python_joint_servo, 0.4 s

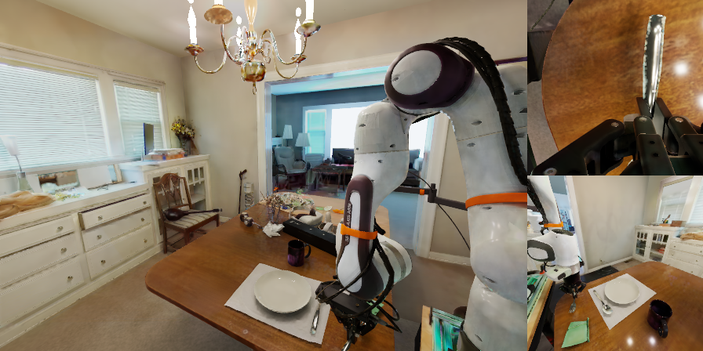R joints -18 17 13 -171 17 183 74, 259 -33 43, -9 6 -99, 99 -14 -10, 10. Camera 147 516 627, 60 -77 -21, -79 -61 -1
arm.servo_j([-0.314, 0.290, 0.219, -2.978, 0.302, 3.194, 1.290])
arm.gripper.move(0.010)

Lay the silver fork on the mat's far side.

arm.servo_j([-0.287, 0.241, 0.198, -2.999, 0.311, 3.170, 1.292])
arm.gripper.move(0.000)
